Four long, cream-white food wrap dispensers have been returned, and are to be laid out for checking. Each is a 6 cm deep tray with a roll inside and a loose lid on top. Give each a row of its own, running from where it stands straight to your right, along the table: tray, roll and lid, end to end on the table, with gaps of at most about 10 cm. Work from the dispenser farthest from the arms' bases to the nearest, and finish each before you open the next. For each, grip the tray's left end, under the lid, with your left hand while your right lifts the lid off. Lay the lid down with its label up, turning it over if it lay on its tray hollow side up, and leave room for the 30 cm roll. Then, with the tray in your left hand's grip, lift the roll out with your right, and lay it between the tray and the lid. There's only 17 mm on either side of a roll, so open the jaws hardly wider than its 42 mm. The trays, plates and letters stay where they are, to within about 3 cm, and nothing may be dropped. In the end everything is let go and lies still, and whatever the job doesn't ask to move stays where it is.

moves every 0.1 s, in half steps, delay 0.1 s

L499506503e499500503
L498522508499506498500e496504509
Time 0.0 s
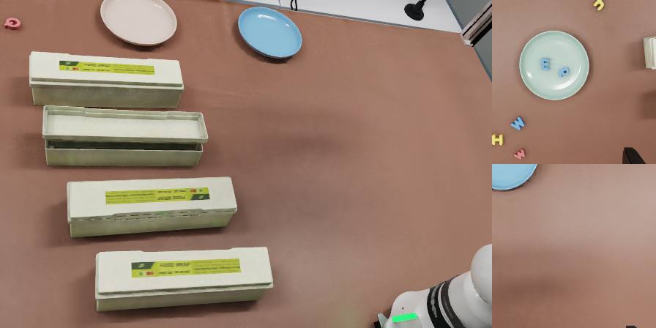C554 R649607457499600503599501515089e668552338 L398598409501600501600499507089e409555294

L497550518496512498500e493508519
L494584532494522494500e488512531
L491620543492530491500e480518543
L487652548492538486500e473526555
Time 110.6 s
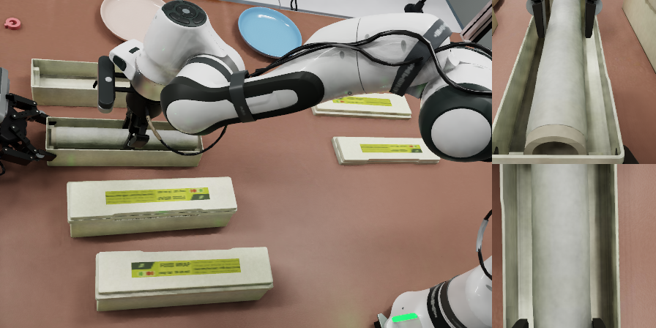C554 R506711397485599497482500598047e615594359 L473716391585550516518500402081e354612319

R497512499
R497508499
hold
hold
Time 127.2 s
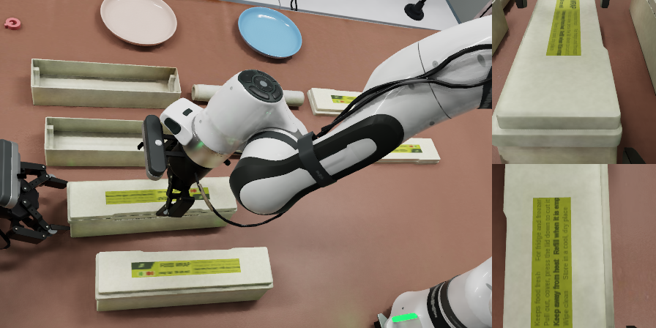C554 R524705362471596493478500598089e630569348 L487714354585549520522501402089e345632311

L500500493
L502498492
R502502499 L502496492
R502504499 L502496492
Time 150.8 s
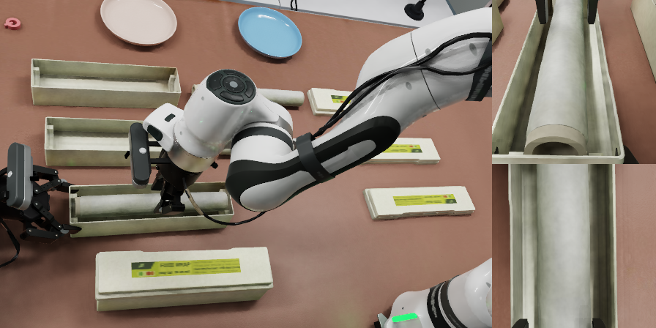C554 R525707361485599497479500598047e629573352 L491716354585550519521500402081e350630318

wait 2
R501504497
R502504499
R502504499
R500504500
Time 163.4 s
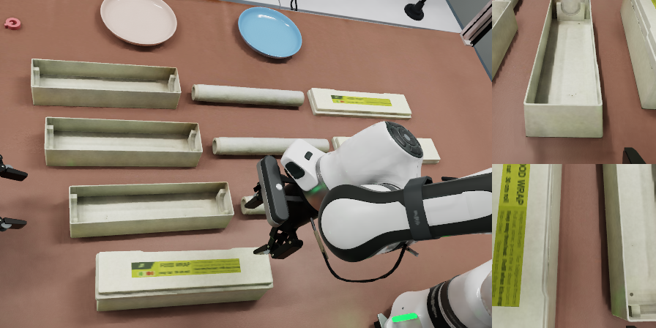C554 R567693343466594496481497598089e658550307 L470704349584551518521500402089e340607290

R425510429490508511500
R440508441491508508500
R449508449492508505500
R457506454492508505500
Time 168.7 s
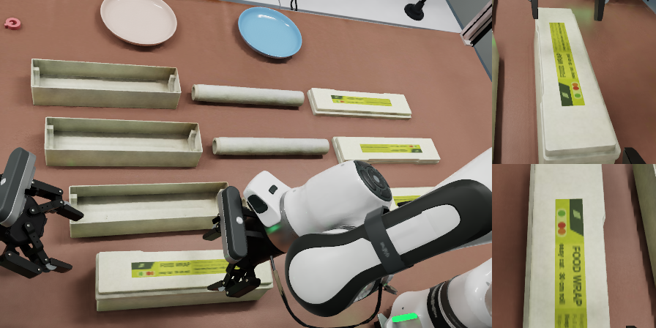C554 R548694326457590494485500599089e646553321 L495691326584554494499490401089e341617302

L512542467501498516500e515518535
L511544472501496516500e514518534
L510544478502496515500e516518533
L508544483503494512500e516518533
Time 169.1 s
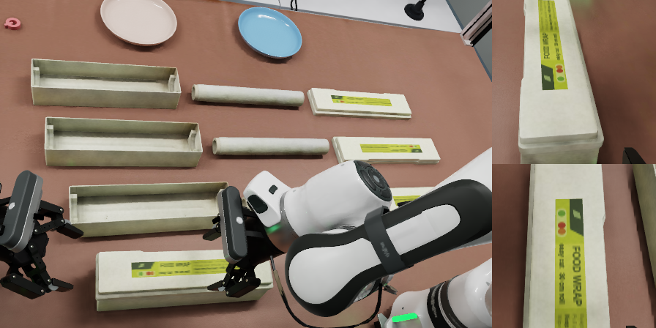C554 R548694326457590494485500599089e646553321 L496696320580560496502491400089e343619305

L509544488504492510500e516516533
L506542491504490510500e516516530
L507540496503490508500e516514530
L509536499504492507500e515514528
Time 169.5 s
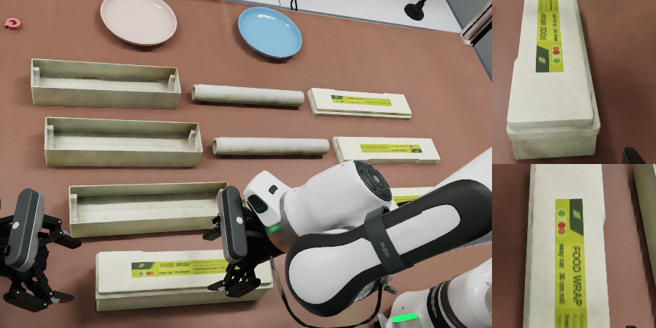C554 R548694326457590494485500599089e646553321 L496701318578563502507495400089e344621308

L508534502506492506500e514512527
L508532502505492504500e513512525
L509528504504492502500e514510522
L508524505502492503500e513508520
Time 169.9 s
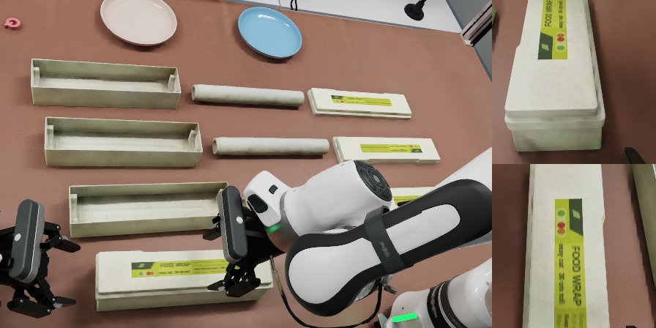C554 R549694326457590494486500599089e646553321 L496705318577564507511498401089e345623310

L508520505502494503500e512506519
L508516505e511504517
L507512503e509502515
L506510501e508500514
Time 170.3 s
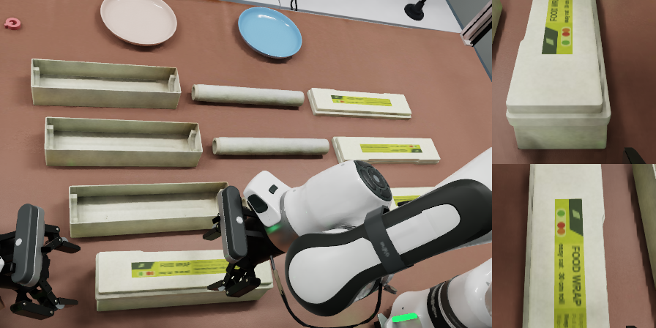C554 R549694326457590494486500599089e646553321 L497707318577563510514499401089e346624311

L506510501
L504510500
L506508499
L504504500
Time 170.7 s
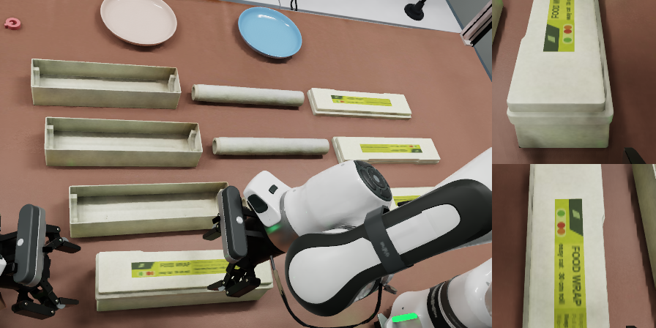C554 R548694326457590494486500599089e646553321 L497708319576564511514499401089e346624312

hold
hold
hold
L499498503
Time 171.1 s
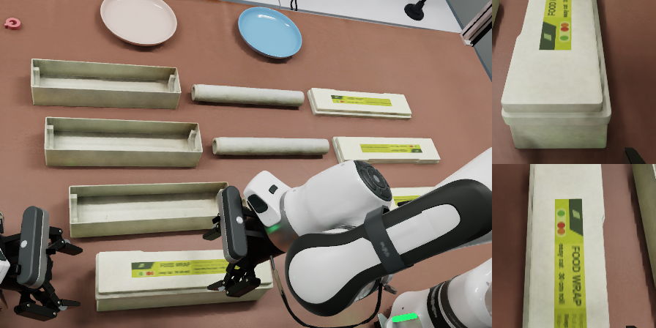C554 R548694326457590494486500599089e646553321 L498709319576565510514499401089e347624313

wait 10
R494510499 L506504501
R490522499 L513510502
R483536499 L522518501502498499500e499556503
R476552499 L532524502e504570510
R471562495 L535528499
R468568494 L536532494
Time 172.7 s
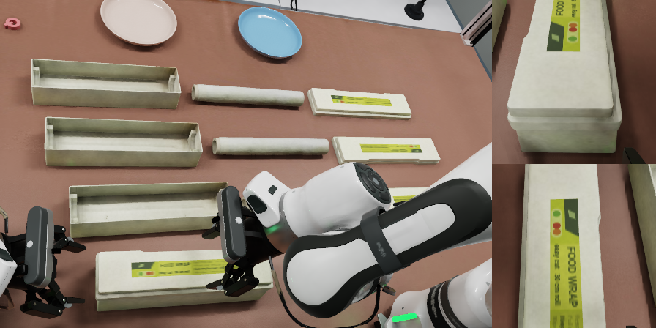C554 R548695326457590495487499599089e644554323 L499710320575565513517501401089e347628313

R474560495 L528528492
R479548497 L520524487497506499500
R483536496 L511520488498508501500
R486526497 L504518488501508502500e504518502
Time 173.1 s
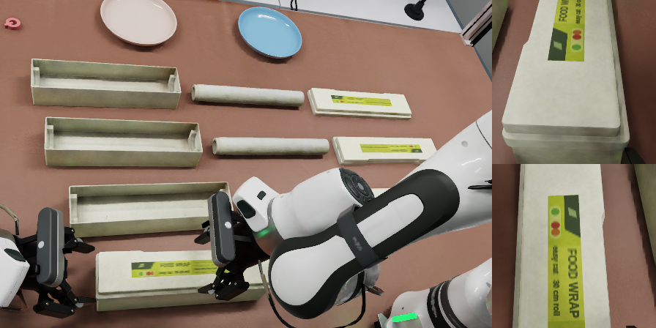C554 R546701326457590494487501599089e638558331 L504712321576563514518499402089e348635315

R489520497 L500518486501508502500e502516499
R492520495 L500518486499506503500
R495518496 L502516487
R496512498 L504510491
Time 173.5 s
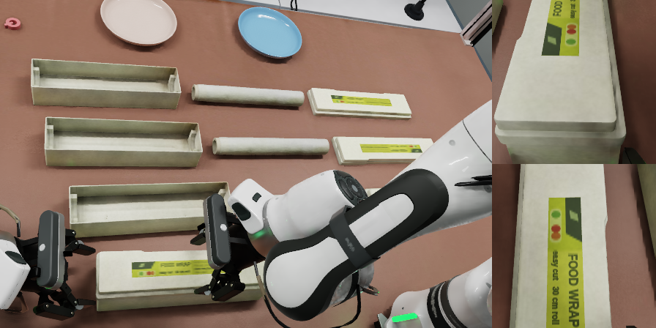C554 R544703326457590494485500599089e636560333 L503713320576564513516500401089e348637315

R497506499 L504504495
L503502498
hold
R501496502
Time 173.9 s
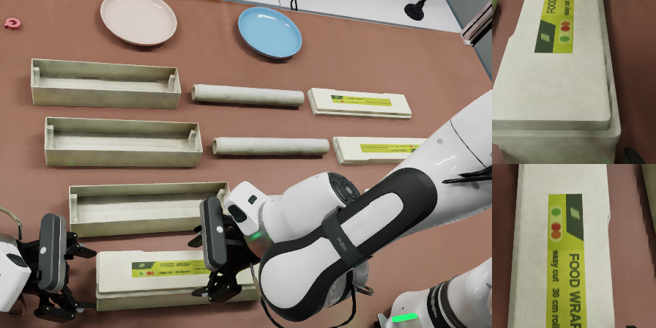C554 R544704326457590493485500599089e634561334 L504714319576564512516500401089e348639315

R503496501 L500502500
hold
hold
R502498499
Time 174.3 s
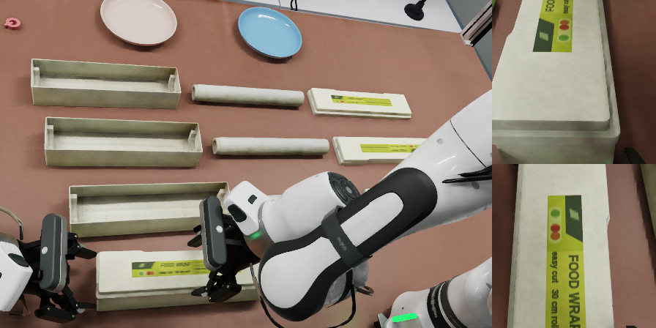C554 R544704326457590493485500599089e634561334 L504714319576564511516499401089e348639315

L501500502
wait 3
L501500502
R502500499
R500504500 L507504503
R499508498 L511506503
R496512498 L514510503
R495516496 L518510503
R495520496 L520510502
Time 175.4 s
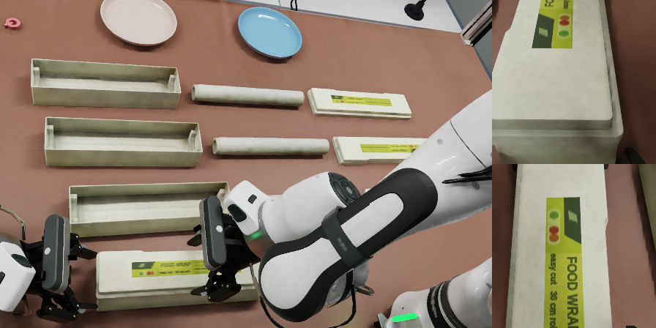C554 R543704326457590494485499599089e634561334 L505716320575565511515500401089e349640316

R493526497 L520510502
R494526499 L520510502
R493524500 L518512503
R493520500 L514510503
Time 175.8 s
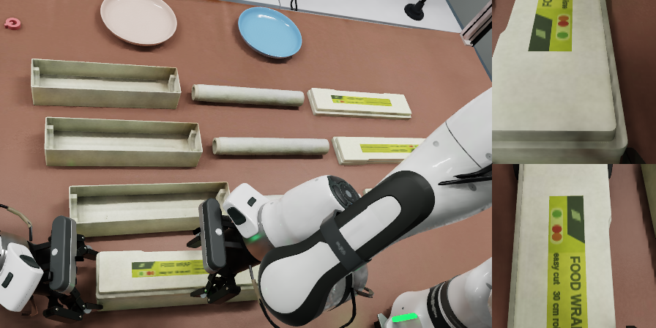C554 R543705325457590494485499599089e633562335 L508717320575565511515500401089e351642318

R491516501 L510508501
R491514501 L506506499
R489514502 L503504498e505502504
R491514501 L501504497e502500503
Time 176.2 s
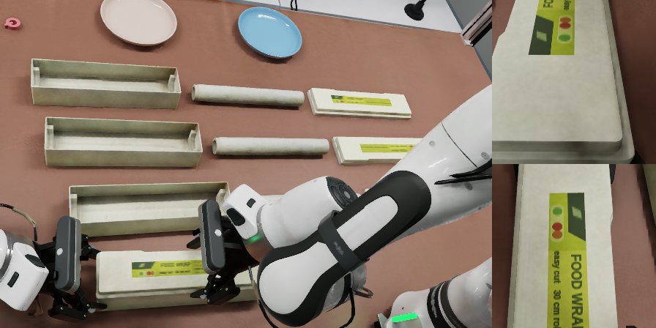C554 R543706325457590494485499599089e632563336 L509718320575565511515499401089e352643319

R494512501 L501504497
R496508500
hold
hold
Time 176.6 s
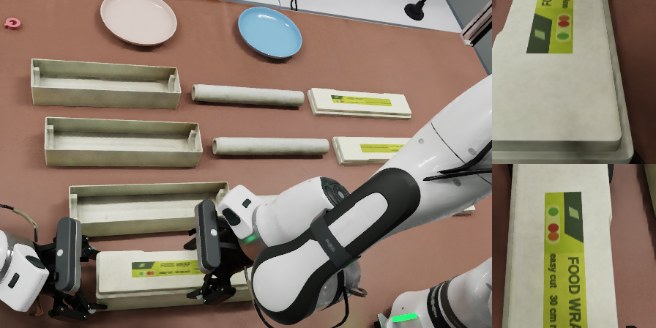C554 R542708325457590493487501599089e630564338 L509718320575565511515500401089e352643319

R501496502
R503494501
R503496501
R503496501
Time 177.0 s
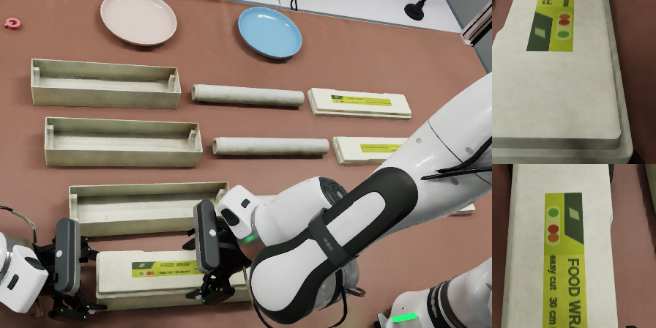C554 R542708325457590493486501599089e630565338 L509718320575565512516500401089e352643319

R503496501
R503496501
R503496501
R503496501
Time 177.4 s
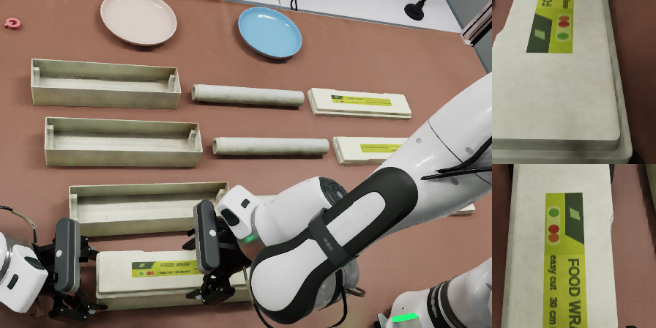C554 R542708325457590493485500599089e630565338 L509718320576564512516499401089e352643319

R503496501
R503496501
R503496501
R503496501
R503496501
R503496501
R503496501
R504496500
R504498500
R506500499
R505500497
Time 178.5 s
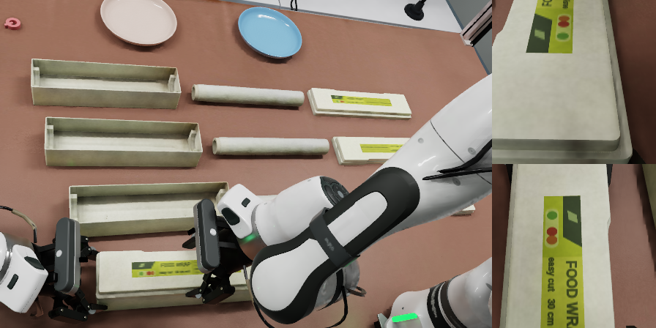C554 R542707326457590494485500599089e630564337 L509718320576564512516499401089e352643319

R505500497
hold
hold
hold
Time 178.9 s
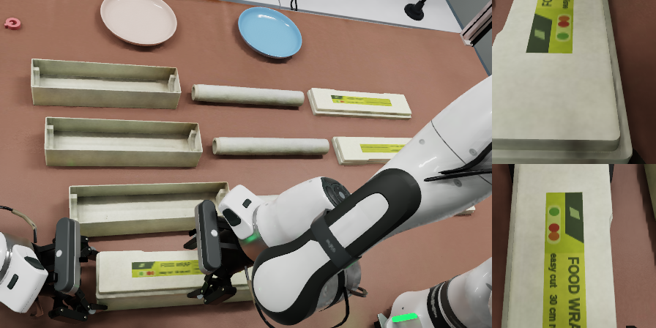C554 R542707325457590494485499599089e631564337 L509718320576564512516499401089e352643319

hold
hold
R498500501497500499460 L500500500500502500460
R498500501497498499460 L500500500500500500460
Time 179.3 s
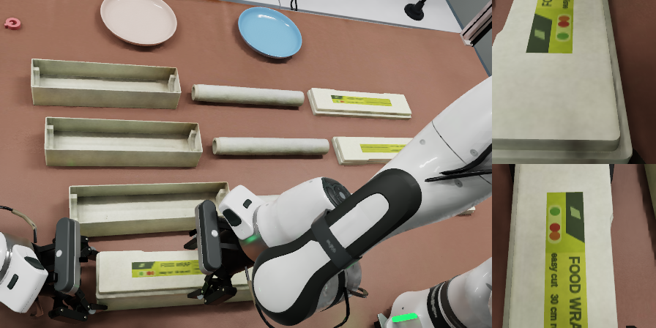C554 R543707325457590494485500599089e631564337 L509718320576564512516499401089e352643319

R498500501498498501460 L500500500501500502460
R498500504500500500460 L500500500501500502460
R498502501500500500460 L500500500501500502460
R497502499500498500460 L500500500501500502460
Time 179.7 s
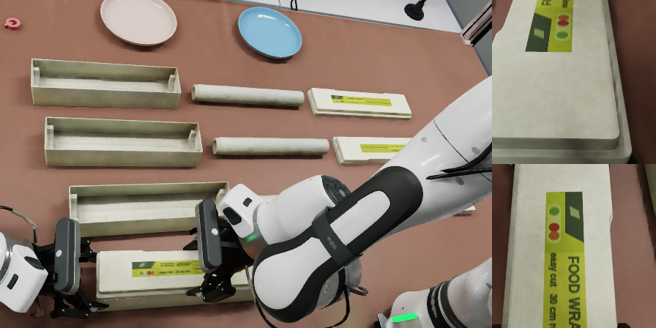C554 R543707325457590493485501599079e631564337 L509718320576564511516499401081e352643319

hold
hold
hold
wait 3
R502480503
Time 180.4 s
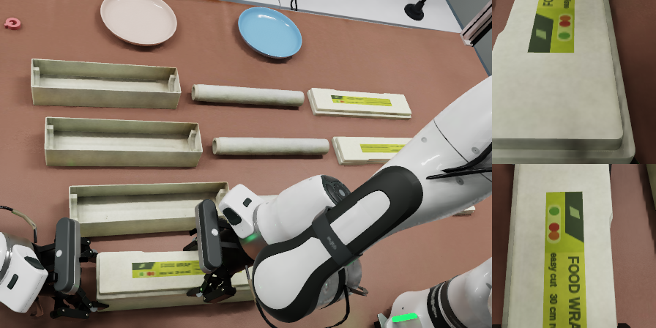C554 R543707325457590493485501599079e631563337 L509718320576564512516499401081e352643319

R507458503
R521434518
R534416533
R541422536
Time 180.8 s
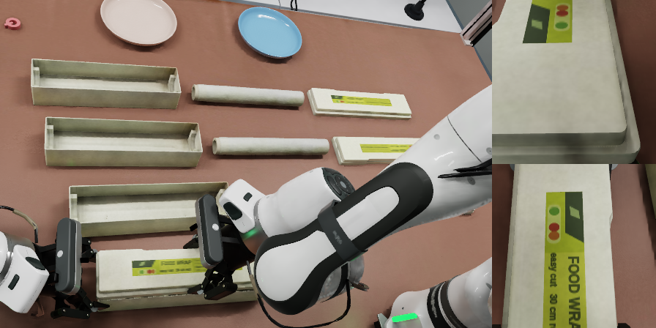C554 R542703326457590491484503599079e635561333 L509718320576564512515500401081e353643320

R555444555507500500490
R566468568
R567486574
R565498582
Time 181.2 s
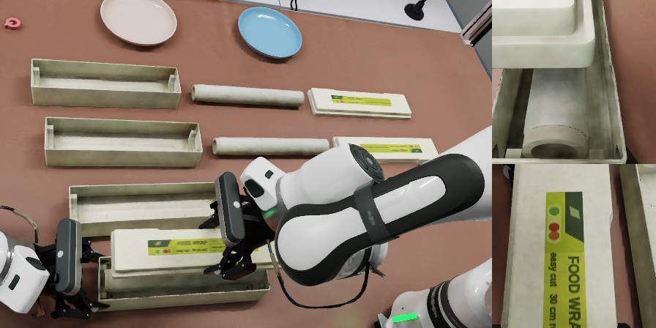C554 R550694335457590492483500599079e646553323 L509718320576564512515500401081e353643320

R562500584
R557500580499500498490
R557498580
R558496582
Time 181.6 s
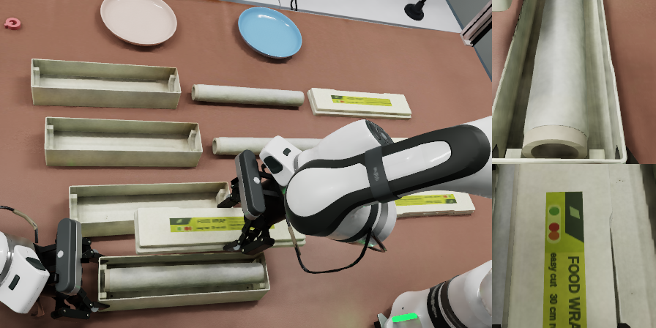C554 R557695347457590491483501598079e650552322 L509718320576564512515500401081e353643320

R558496582502498499490
R561496580
R564496580
R563498579
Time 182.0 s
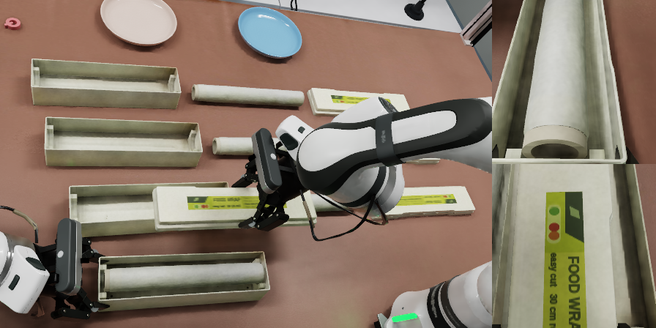C554 R563695358457590491482501598079e653551322 L509718320576564512515500401081e353643320

R569500577
R574500574
R575502569502496496490
R581502565
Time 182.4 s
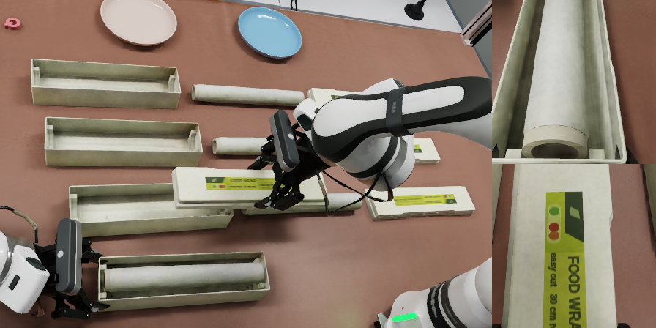C554 R573694371456589491482501598079e655551322 L509718320576564512515500401081e353643320

R586502562
R587502557
R594502552
R598500548
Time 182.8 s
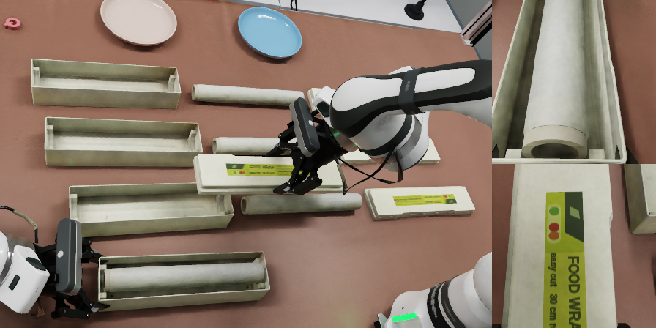C554 R584694380456589491482501598079e657550323 L509718320576564512516500401081e353643320

R597500543
R600500537
R604502532
R604502527
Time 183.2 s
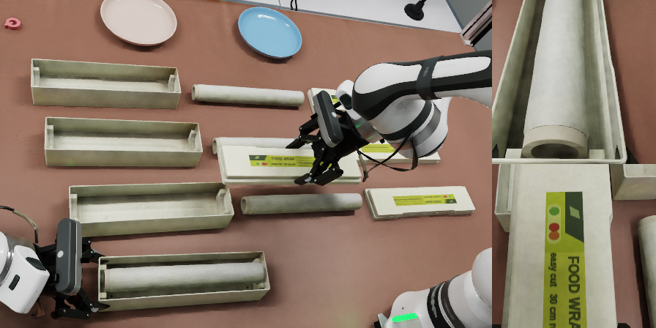C554 R596694387456589491481500598079e660550322 L509718320575565512516500401081e353643320

R607502521
R609502517
R607502513
R610502510
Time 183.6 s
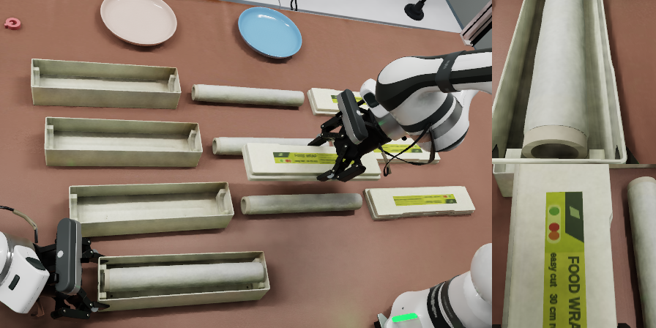C554 R608694391456589492481500598079e662549321 L509718320575565512516500401081e353643320

R611502509
R609502505
R612502501
R611504497
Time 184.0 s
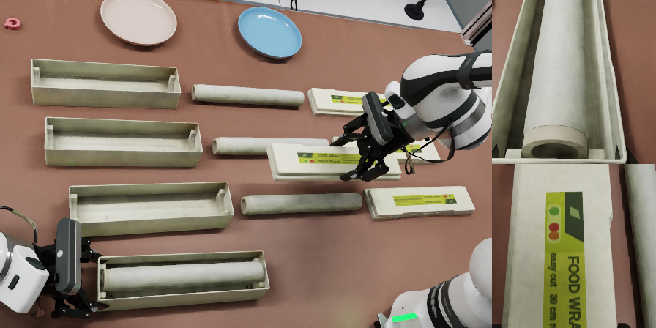C554 R622694394456589492481500598079e664549319 L509718320575565512516500401081e352643319

R609504494
R609506489
R610506484
R608508480
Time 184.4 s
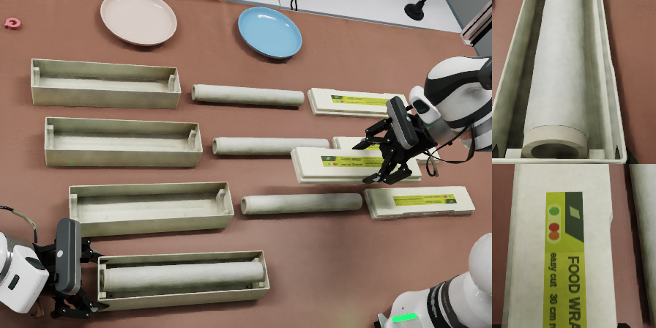C554 R637694394456589492481500598079e666549319 L509718320575565512516500401081e352643319

R607508476
R607508471
R605508468
R603508462
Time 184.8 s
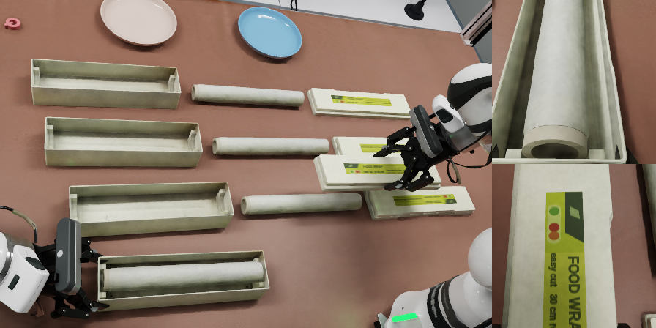C554 R653696392456590492481499598079e668549318 L509718320575565512516500401081e352643319

R603510457
R600510457
R598510453
R598510449
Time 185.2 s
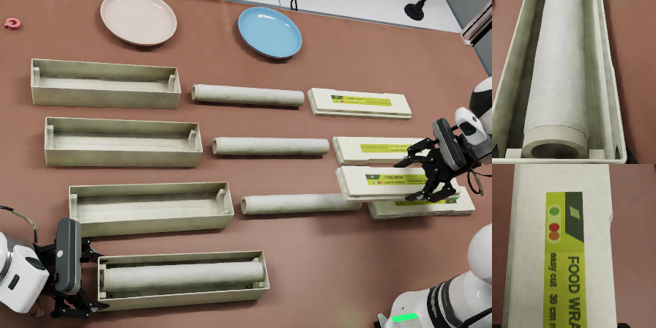C554 R667697388456590492481499598079e670548318 L509718320575565512516500401081e352643319

R595510448
R594510446
R596512445
R592512448
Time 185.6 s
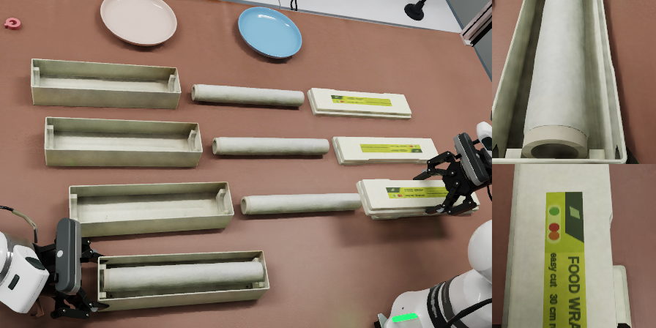C554 R680698382457590493481499598079e672548317 L509718320575565512516500401081e352643319

R594512446
R593514445
R591516446
R594520446
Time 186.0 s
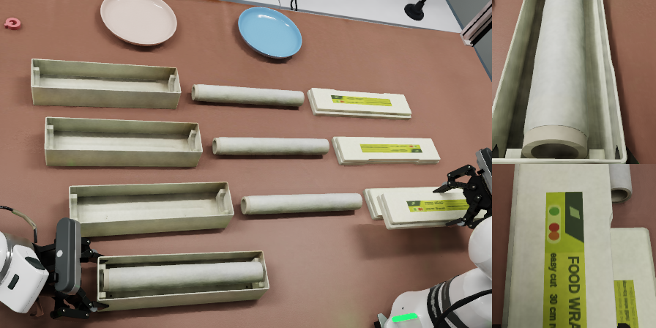C554 R693698376457590494482498598079e674548316 L509718320575565512516500401081e352643319

R595522448494496499490e547504527
R596524450493496500490e553504533
R595536453493496500490
R593550456491496501490
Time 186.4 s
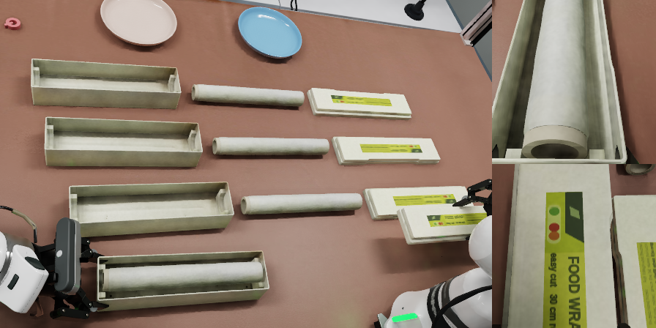C554 R704699370458590495482496598079e677548316 L509718320575565512516500401081e352643319

R587558458490496499490
R572578465489496497490
R559588470485496495490
R542576476489496497490
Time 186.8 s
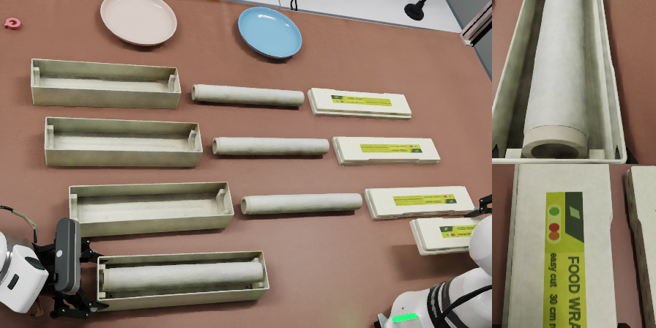C554 R714704365457590495482497598079e684550322 L509718320575565512516500401081e352643319

R532574483493496500490
R526568489
R523564491e590526520
R519560493e589526511
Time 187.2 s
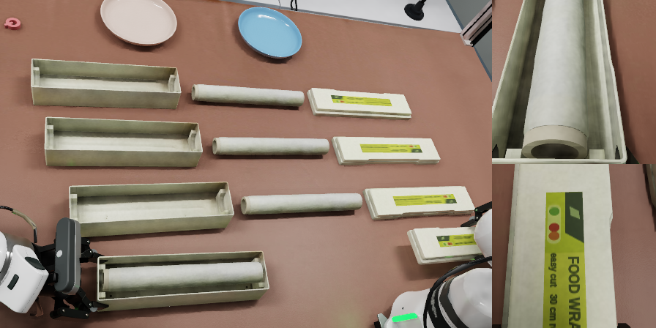C554 R717711363458591491482501598079e690552329 L509718320575565512516500401081e352643319

R513556499
R506550506
R504546510
R502544511
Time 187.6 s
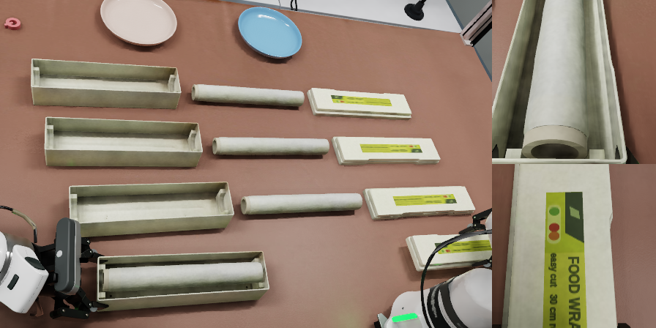C554 R718716362458590492482501598079e697553330 L509718320575565512516500401081e352643319

R502538511
R503532508e555520494
R503528508e552518489
R503524508
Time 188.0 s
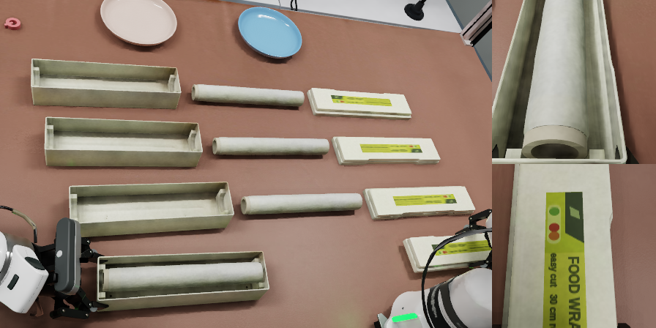C554 R718718362458590491480501598079e700555330 L509718320575565512516500401081e352643319

R504524510
R502522511
R498520513
R496516509e537512484
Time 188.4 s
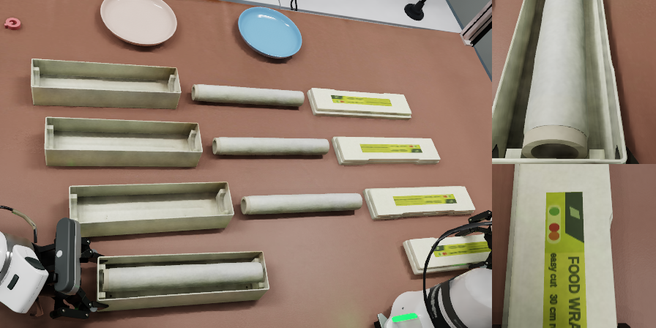C554 R719719362458590491480501598079e703556329 L509718320575565512516500401081e352643319

R496510505e531510481
R500506500
R502504496
R501502494
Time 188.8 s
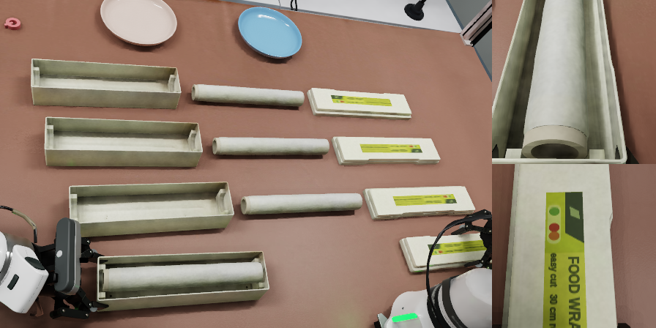C554 R718721363457590492481500598079e708557327 L509718320575565512516500401081e352643319

hold
R498496497
R498496497
R498496497
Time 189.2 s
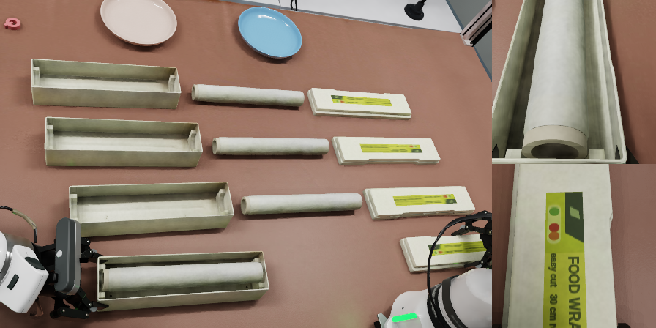C554 R718722364457590493481499598079e709558326 L509718320575565512516500401081e352643319

R500496496
R500496496
R500496496
R500496496
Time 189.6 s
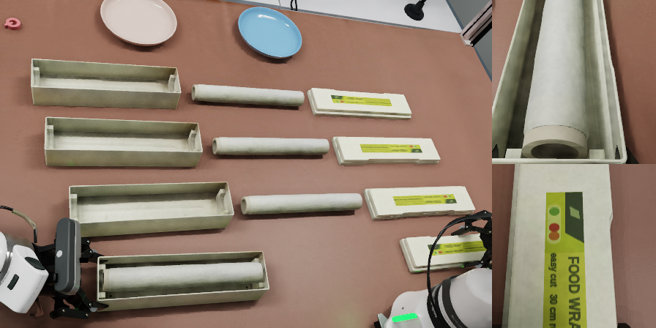C554 R718722364457590492481500598079e709558326 L509718320575565512516500401081e352643319

R500496496
R500496496
R500496496
R500496493
R500496493
R500496493
R500496493
R501496494
